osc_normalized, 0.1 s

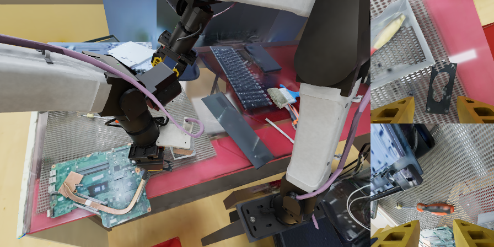R 391 -122 133, 6 39 -92, -51 -78 -36, 30. L 189 -75 41, -10 -31 -95, -96 29 1, 39. Camera -21 -29 463, 55 -25 -79, -26 -96 13

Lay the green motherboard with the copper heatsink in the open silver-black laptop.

[-0.055, -0.034, -0.018, -0.025, -0.014, 0.071, 0.37, 0.000, 0.000, 0.000, 0.000, 0.000, 0.000, 0.15]
